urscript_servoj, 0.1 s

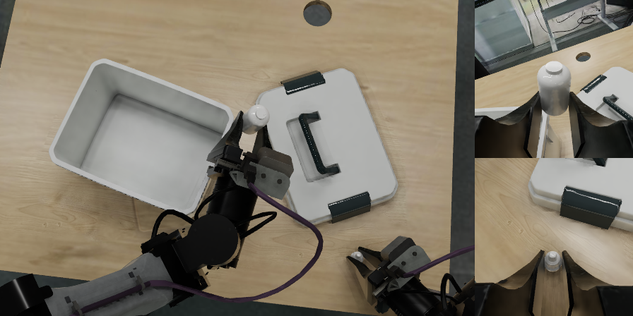R joints -43 65 12 -37 -69 -86, 175 -195 32, 64 67 -36, 71 -71 -6, 19. L joints -54 87 30 60 -43 19, 326 -5 189, 98 -18 4, -16 -94 -28, 30. Camera 99 -13 949, 23 3 -97, 12 -99 0
servoj([-0.7568, 1.1294, 0.2145, -0.6479, -1.2029, -1.4995]) # right
rq_move(198) # right
servoj([-0.9461, 1.5134, 0.5284, 1.0467, -0.7586, 0.3297]) # left
rq_move(167) # left

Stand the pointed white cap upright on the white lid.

servoj([-0.7696, 1.1841, 0.1971, -0.5473, -1.2615, -1.5269]) # right
rq_move(255) # right
rq_move(255) # left
